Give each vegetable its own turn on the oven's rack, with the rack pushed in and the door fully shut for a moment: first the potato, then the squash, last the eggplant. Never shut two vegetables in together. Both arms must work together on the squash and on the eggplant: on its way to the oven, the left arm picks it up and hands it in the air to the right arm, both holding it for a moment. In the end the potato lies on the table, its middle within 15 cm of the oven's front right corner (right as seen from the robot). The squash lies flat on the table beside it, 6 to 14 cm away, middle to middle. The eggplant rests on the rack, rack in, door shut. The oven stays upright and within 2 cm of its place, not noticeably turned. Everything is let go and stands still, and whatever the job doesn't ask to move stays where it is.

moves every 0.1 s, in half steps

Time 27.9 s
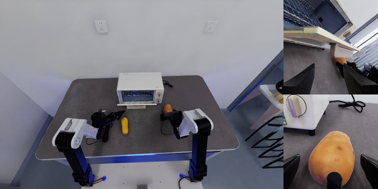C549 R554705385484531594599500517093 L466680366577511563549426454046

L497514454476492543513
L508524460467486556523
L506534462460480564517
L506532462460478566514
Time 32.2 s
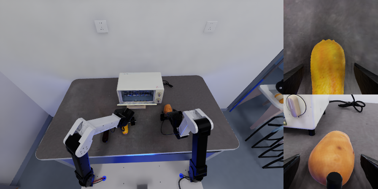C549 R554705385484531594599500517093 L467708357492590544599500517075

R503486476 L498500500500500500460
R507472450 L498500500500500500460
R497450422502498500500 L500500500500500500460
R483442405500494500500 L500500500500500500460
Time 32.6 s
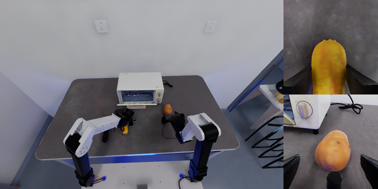C549 R554698374482531593598500519093 L467708357492590543599500517047

R450440403500486500495 L500500500500500500460
R421446409496482500495 L500500500500500500460
R405452412494478500491 L502470498
R407456412492480498494 L502438494
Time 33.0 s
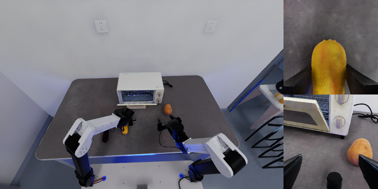C549 R538686356469530590594500533085 L467705357492590543599501517047

R407460412492480496495 L523396489502486500490
R407458414492482496500 L539376482502472500490
R407450416494482498500 L560390471500452502490
R409446419496482498500 L568410464498436502490
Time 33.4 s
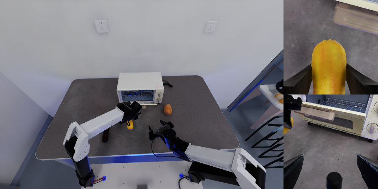C549 R519677339455534583588499548082 L478684355486589543594498534047

R416450425496484498500 L556444465496440504490
R422452431498484500500 L532458470498452506490
R443462449498490500500 L503478486500470506490
R460470464498494500500 L492490494502486506490
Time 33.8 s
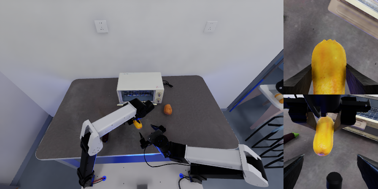C549 R505669327447536577582499557082 L486678351476590537583499555047

R483482485 L490496499502494504490
R494490496 L494496502
R500492502 L494496502
R498490502 L494494502
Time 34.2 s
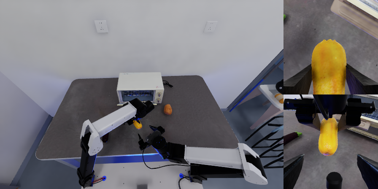C549 R504669326447537576582498558082 L485677351475590537583500556047

R498490502 L496496502
R498490502
R500492502
R500494500
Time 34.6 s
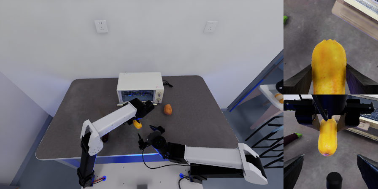C549 R503668326447536577582499557082 L485677351474589537582500557047

R500496500
hold
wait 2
R487506515
R472514528
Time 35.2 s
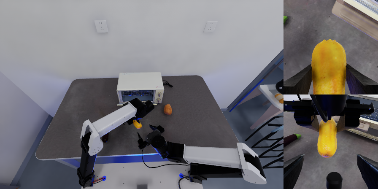C549 R502669328448536577583499556082 L485677351474589537582500557047

R464518536
R464514538
R466512540
R468512540
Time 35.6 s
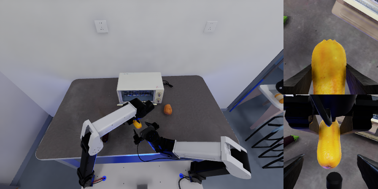C549 R496673335448537577583499556082 L485677351474589537582500557047

R472510534
R476508529
R485504517502498502460
R494502508502498502460
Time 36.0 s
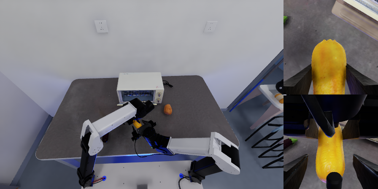C549 R493674340448536577583499556059 L485677351474589537582500557047

R498500502502498502460
R498502500500498500460
R500502500500498498460
R500502500500498498460
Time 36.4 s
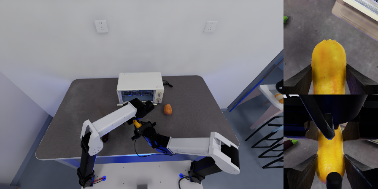C549 R492674340447536577582500557042 L485677351474589537582500557047

R500504500500498498460
hold
hold
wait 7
L500500498498500500529
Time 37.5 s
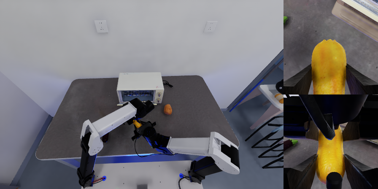C549 R492674340447535577582499557041 L485677351474589537582500557049

L500500498498500500529
L500500498498500500525
R500494500 L500500502502500500507
R500492500
